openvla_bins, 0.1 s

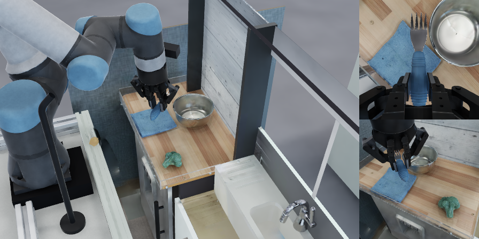R -59 -43 1151, 7 64 76, 92 24 -29, 21. Camera 811, 0 -76 -65

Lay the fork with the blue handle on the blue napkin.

128 128 128 128 128 128 1
